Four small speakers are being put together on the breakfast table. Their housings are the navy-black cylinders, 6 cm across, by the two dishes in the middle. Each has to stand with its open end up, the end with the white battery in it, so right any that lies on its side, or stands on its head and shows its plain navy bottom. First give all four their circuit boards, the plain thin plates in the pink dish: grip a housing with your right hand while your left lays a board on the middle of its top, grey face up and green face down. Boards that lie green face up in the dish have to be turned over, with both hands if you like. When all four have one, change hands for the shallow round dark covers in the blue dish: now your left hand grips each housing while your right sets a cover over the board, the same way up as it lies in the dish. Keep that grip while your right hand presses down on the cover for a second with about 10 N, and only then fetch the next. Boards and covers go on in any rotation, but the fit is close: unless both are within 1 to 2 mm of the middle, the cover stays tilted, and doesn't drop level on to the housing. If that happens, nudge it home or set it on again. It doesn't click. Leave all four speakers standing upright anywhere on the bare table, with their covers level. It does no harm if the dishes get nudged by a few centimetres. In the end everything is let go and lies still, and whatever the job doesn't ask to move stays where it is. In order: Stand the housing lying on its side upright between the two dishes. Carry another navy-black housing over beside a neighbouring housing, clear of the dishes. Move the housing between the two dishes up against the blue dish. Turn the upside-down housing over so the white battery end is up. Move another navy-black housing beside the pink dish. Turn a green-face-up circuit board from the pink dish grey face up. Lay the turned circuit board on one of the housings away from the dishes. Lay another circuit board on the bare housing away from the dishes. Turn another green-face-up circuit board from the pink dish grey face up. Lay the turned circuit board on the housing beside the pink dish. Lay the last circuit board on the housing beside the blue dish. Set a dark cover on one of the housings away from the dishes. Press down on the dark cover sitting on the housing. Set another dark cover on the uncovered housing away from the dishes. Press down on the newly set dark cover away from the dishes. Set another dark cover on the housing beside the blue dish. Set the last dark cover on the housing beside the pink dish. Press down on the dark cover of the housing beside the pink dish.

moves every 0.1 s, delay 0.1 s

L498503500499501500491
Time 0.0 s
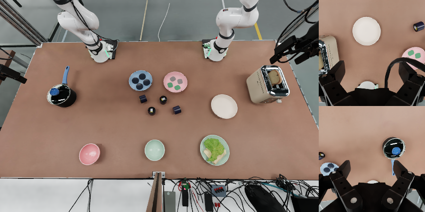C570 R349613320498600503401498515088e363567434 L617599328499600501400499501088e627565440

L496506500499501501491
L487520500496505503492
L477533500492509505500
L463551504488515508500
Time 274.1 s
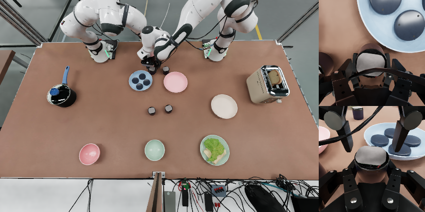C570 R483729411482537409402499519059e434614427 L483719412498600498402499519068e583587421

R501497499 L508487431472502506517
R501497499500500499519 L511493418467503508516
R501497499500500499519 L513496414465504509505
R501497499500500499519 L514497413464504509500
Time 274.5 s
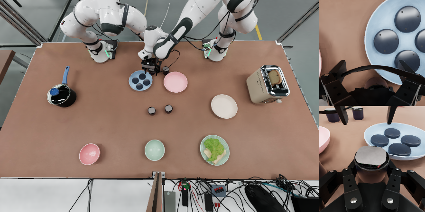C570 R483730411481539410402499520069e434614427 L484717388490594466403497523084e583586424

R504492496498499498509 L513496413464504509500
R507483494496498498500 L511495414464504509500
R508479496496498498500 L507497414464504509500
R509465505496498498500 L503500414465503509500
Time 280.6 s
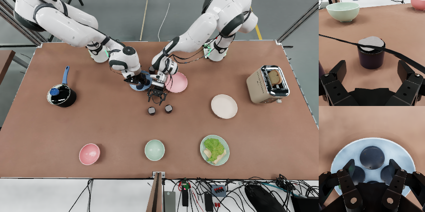C570 R458726377500600494403501523072e367587400 L489723333470537412405500532085e578604407

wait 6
R499500499 L499501498
R499501499 L499501496
R499505499 L496504489
R499510499 L494507482
R499514499 L490511475e501521483
R501517500 L488514470e501527480
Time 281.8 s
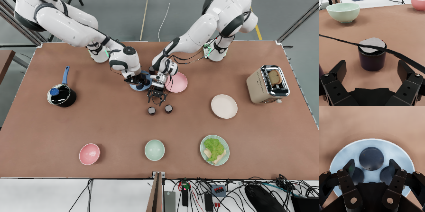C570 R457727377498600493402500521072e368587400 L489724329470536412405501532085e578606405

R503516501 L486517468
R506515503502502498500 L485518469
R507513504502503497500 L485516475
R508512505503503496500 L485513482
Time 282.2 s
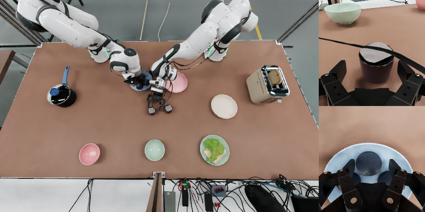C570 R456730376496600491402498520072e370587399 L487727320471536411405501531085e579612401

R508512506503503496500 L487508490
R508513506504502496500 L489505496
R508513507504502496500 L491503499e503507494
R508513507504502496500 L492502500e504505494
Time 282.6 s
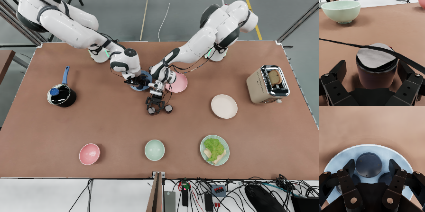C570 R456731375496599491402498520072e370588399 L486729318471536411405501531085e578616399

R508512507504503496500 L493502500
R509511507504503496500 L495502499
R509510507504503497500 L495502499501500500482
R509510507504502497500 L494502500501501500482
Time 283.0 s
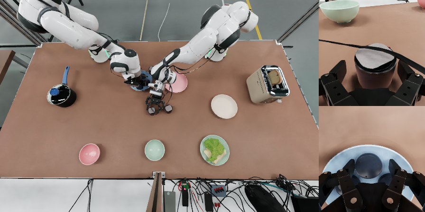C570 R456731375497600491402499520072e370588399 L486729318471536412405501532084e579616398

R508510507504502497500 L494501500501501500482
R507510507504502497500 L494501500
R506510507504503497500 L495502499
R506510507504503497500 L495502499
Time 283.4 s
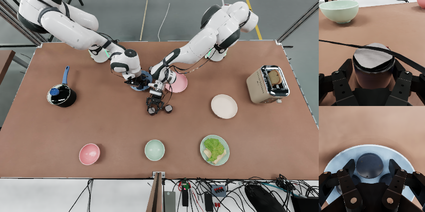C570 R456731375497600491402499520072e371588399 L485729318470536412405501532067e579616398

R507510507504502497500 L495502499
R507510507504502497500 L495502499
R507509507503502497500 L495502500
R507509507503502497500 L495502500
R507509507504503497500 L496502500
R507509507504503497500 L497502500
R507509507504503497500 L498501501
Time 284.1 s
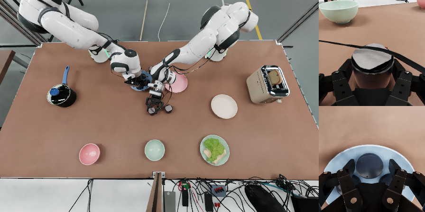C570 R456731375497600491402499520072e371588398 L485729318470536412405501532067e579616398

R506510508504503497495 L498501501
R506510508504503497495 L498501501
R506510508504503497495 L498501501
R506510508504503497500 L498501501
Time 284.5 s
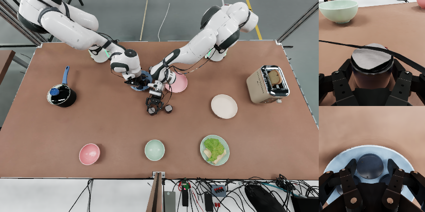C570 R456731375497600491402499520067e371589398 L485729318470536412405501532067e579617398

R507510508504502497500 L498501501
R507509507503502497500
R506506505503501497500
R505504503
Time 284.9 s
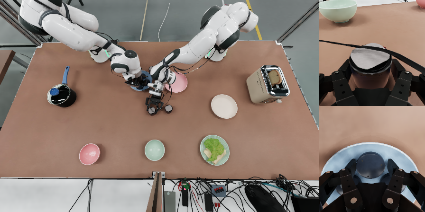C570 R457733377498600493402500522067e370590397 L484729318470537412405500533067e579617398

R504502501
R503502501
R503502501
R503502501
R503502501501501498494 L500500500500500500495
R503502501501501498494 L500500500500500500495
R503502501501501498495 L500500500500500500495
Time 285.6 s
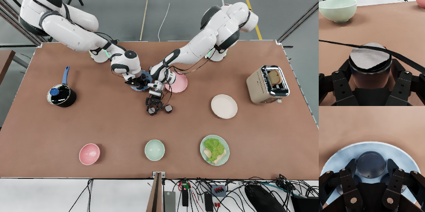C570 R458733376499600493402500522061e370590397 L484730318470537412405500533062e579617398

R501503502
R500503502
R500503502
R500503502
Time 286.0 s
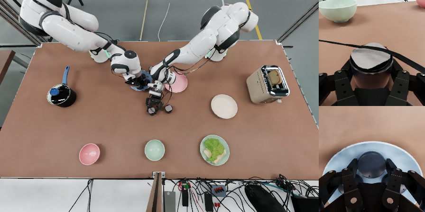C570 R458733377499600493403501522061e370590397 L484730318470537412405500533061e579617398

R500503502
R500503502
R500503502
R500503502
R500503502
R500503502 L500500500500500500484
R500503502 L500500500500500500484
R500503502 L500500500500500500484
R500503502 L500500500500500500486
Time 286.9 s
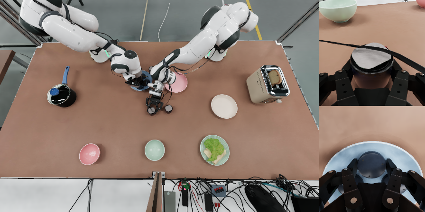C570 R458733377499600493403501522061e370590397 L484730318470537412405500533060e579617398

R500503502 L500500500500500500486
R500503502 L500500500500500500486
R500503502
R500503502
R500503502
R500503502
R500503502501500500484
R500503502501500500484 L500501500
R500503502501500500485
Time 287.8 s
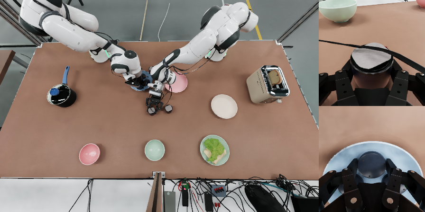C570 R458733376499600493403501522060e370590397 L484730318470537412405500533060e579617398

R499503502501500500486 L500502500
R499503502501500500486 L500502500
R499503502501500500486 L500502500
R499503502 L500502500
R499503502 L500502500
R499503502 L500502500
R499503502 L500502500
R499503502 L500502500
R499503502 L500502500
R499503502 L500502500
R499503502 L500502500
R499503502 L500502500
R499503502 L500502500
R499503502 L500502500
R499503502 L500502500
R499503502 L500502500
R499503502 L500502500
R499503502 L500502500
R499503502 L500502500
R499503502 L500502500
R499503502 L500502500
R499498502
R499494502 L500501500
R499481501
R499468501
R496465490
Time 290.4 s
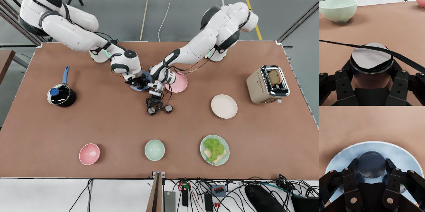C570 R459731376501600494403502523060e369590397 L484730318470537412405500533060e579617398

R490466479501500502490
R484470456501501503490
R482472439501502503490
R482471425501502503490
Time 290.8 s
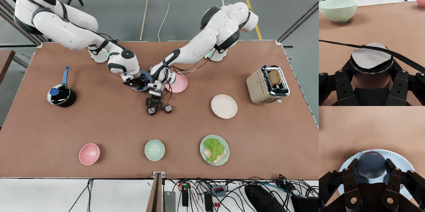C570 R457724366501600495403502525060e364590397 L484730318470537412405500533060e579617398

R484471419502502502490
R487473419504502501490 Le504502496
R490476419505502500490 Le504502496
R494478422506502499490
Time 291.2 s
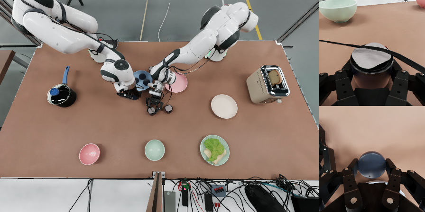C570 R451716339498600493404501529060e361593395 L484730318470537412406500533060e579617398

R497479424506502499490
R513484440506502499490
R528487455506501499490
R547492479505499499490
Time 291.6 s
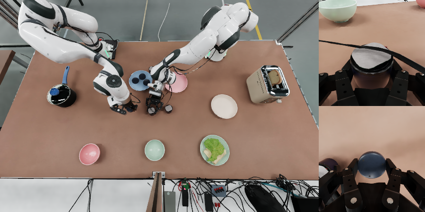C570 R449713317499600495406500534060e362601389 L484730318470537412406500533060e579617398

R558495496505498499490
R563497508504498499490
R562497512504499500490
R560497512503500500490
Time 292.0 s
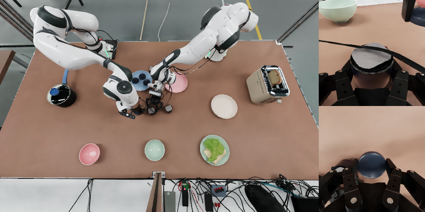C570 R465715316499600497405500532060e373609384 L484730318470537412406500533060e579617398

R558496510
R550495508
R543495506
R528495504
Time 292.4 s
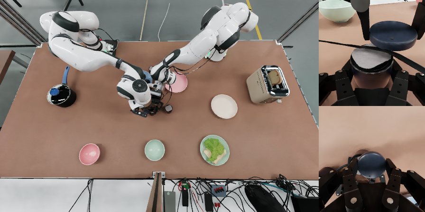C570 R480717319499600497405500532060e383614383 L484730318470537412406500533060e579617398

R517495502
R508497501
R504498501
R503497502 Le506504493
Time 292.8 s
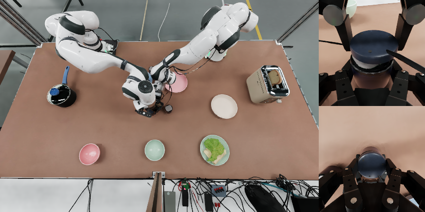C570 R483720319499600498406500533060e387617383 L484730318470537412406500533060e580617397

R505496502 Le507504493
R506493502
R507492502
R507492502
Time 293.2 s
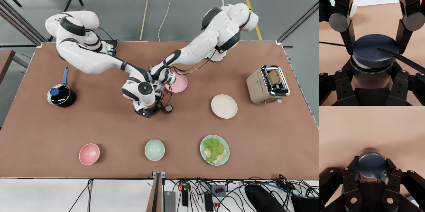C570 R483721319499600499406499533060e387618383 L484730318470537412405500533060e580617397

R507492502
R507492502
R507492502
R506492502
R503493502
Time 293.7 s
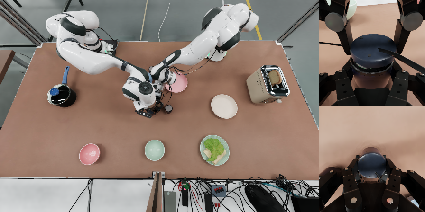C570 R485720319499600498406500533060e388618383 L484730318470537412406500533060e580617397

R501495502
R499496503
R498497503
R498497503
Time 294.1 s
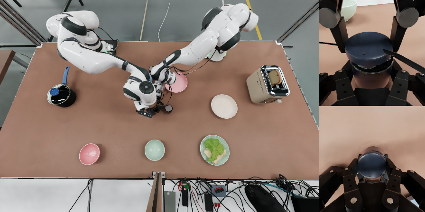C570 R485719319499600498406500533060e389618383 L484730318470537412406500533060e580618397

R498497503
R498497503
R498497503
R498497504
R498497504
R499497503
R499497503
R499497502
R499497502
R499497502
R499497502
R499497503
R499497502
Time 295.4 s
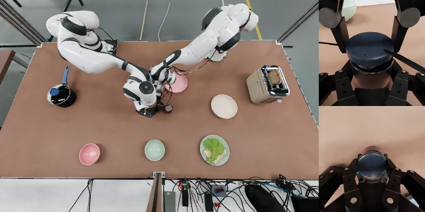C570 R485719319499600499406500533059e389618383 L484730318470537412406500533060e580618397

R498498502
R498498501
R498498501
R498498501
R498498501
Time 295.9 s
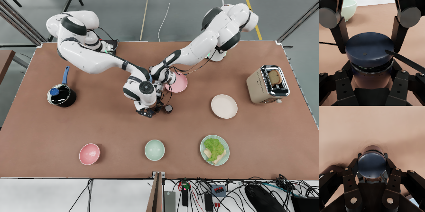C570 R485719319499600499406500533059e389618383 L484730318470537412406500533060e580618397

R498498501
R498498501
R498498501
R498498500
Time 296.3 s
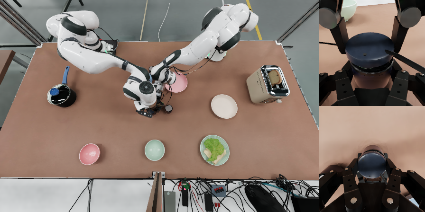C570 R485719319499600499405500533059e389618383 L484730318470537412406500533060e580618397

R498498500
R498499500
R498499501
hold
